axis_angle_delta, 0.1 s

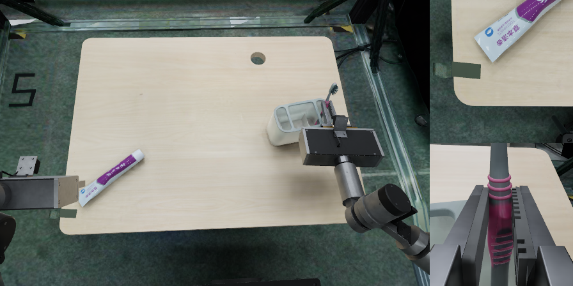R 588 -200 136, 94 -11 -33, -9 -99 7, 11. L 395 406 209, 30 1 -95, -1 -100 -1, 92. Camera 246 129 807, 35 -6 -93, -5 -100 4

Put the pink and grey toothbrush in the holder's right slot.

right position: -0.2 0.0 -0.5; rotation: 0.67 0.48 0.57 0.4; gripper: 0.0
left position: 0.1 0.2 0.1; rotation: 0.39 -0.25 0.89 0.1
